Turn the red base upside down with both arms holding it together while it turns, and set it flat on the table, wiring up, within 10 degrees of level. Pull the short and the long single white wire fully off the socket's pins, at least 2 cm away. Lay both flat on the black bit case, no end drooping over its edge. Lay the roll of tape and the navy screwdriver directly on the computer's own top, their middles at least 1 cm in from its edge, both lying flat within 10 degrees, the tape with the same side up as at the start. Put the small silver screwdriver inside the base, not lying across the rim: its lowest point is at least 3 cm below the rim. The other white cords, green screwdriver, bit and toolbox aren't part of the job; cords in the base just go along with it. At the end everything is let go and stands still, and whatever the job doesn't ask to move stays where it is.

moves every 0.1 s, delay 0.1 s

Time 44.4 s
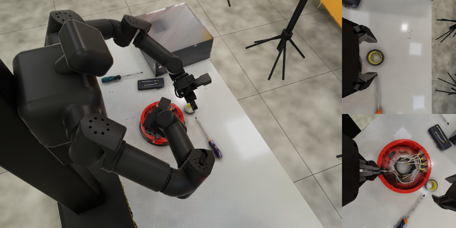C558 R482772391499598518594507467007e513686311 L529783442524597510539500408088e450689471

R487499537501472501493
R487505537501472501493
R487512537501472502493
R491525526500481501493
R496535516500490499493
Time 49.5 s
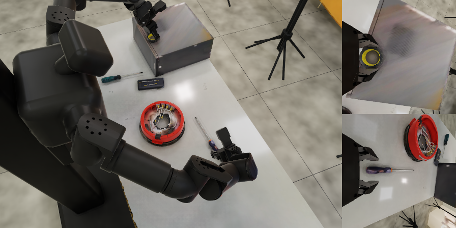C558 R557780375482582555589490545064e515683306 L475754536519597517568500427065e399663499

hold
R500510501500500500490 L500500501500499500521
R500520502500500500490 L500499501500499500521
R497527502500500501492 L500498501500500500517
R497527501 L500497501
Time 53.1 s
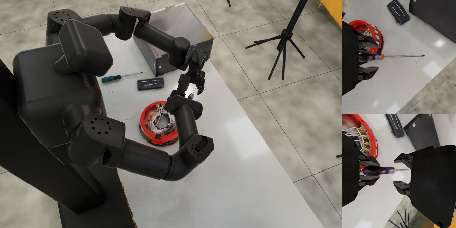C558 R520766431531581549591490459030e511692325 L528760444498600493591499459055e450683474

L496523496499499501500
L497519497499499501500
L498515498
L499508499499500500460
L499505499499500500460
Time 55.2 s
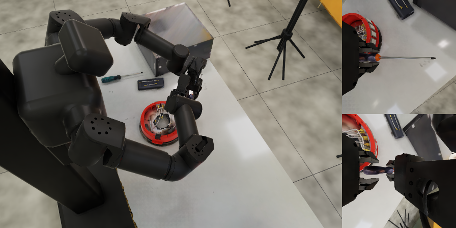C558 R519765431531581549591490459049e512691324 L526770443497599490592499460030e450687472

R496492490 L502487499
R492483485 L502477499
R493477474 L497467515500504499490
R494475464 L490462531501507499490
R502485453 L485462549502509498490
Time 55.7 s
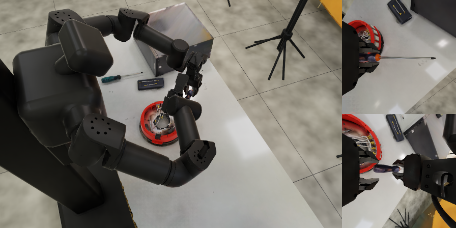C558 R516756421531581549591490459050e513688315 L523759449496600491590500456030e446682478

R508494449 L482465554502512497490
R509501456 L480470559502511498490
R505502468 L481472559502510499490
R500504483 L480482560502509499490
R499505492 L480491561501507498490
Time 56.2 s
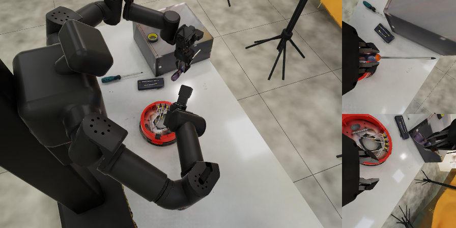C558 R520753404532581549591489459050e512683298 L513746477497600495579499438030e435673489

R497505497 L479498562501506499490
R498504497 L478501562502506499490
R498504497 L478501561502506499490
R499503498 L477501561501506500490
R499503498 L479500559501505500490
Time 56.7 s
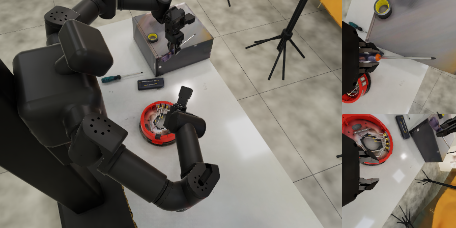C558 R520753404532581549591490459050e512683297 L502747504498600497570499429030e432669492

R499503498 L482500555501504499490
R499503498 L488503538501503499490
R499503498 L493506522
R499503498 L498510508
R500502499 L499510503
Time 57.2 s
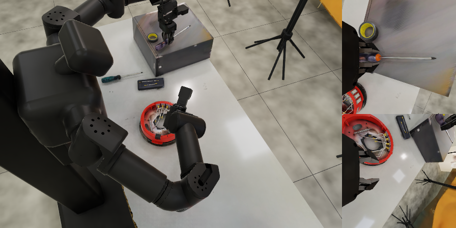C558 R519754404531581549591490459050e512683297 L495750524499600498566499425030e441665488

L500506500
L500503499
hold
hold
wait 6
L499500499500501500523
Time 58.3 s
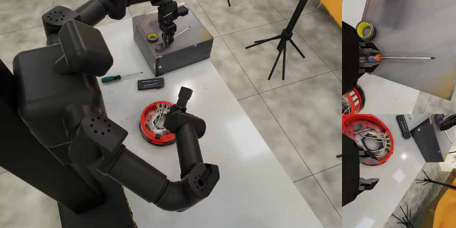C558 R519754404531581549591490459050e512683297 L495752524499600499566500425030e443665487

L499499500500501500523
L500497502500500500520e503497499
L500495502500500500506
L501486503
L501479503
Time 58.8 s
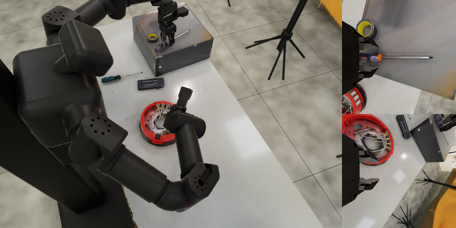C558 R519754404531581549591490459050e512683297 L494751523498600498565499424052e440665488

L498472498
L493468493
L485474487
L482479480
L482486482e460490514
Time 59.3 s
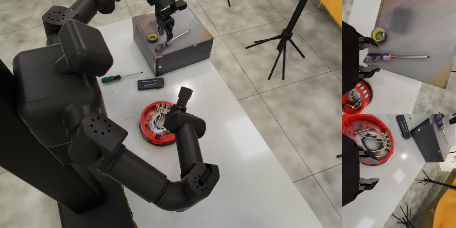C558 R519754404531581549591490459050e512683297 L490738517499600498566499425052e428663495

L487490487e474489508
L494493496
L499496501
L501497503
L501497503
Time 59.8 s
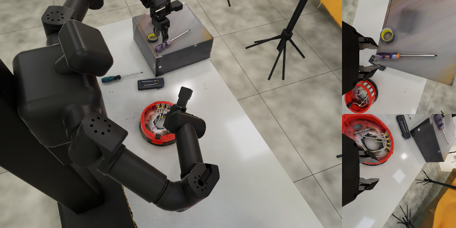C558 R519754403531581549591490459050e512683297 L486736514499600498565499424052e418661498

L501497503
L501497503
L500497503
L500498502
hold
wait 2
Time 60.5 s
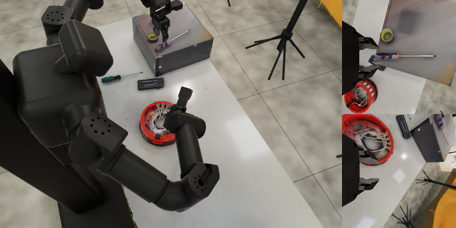C558 R519754404531581549591490459050e512683297 L486736514499600498565499424052e418661498

hold
hold
hold
hold
hold
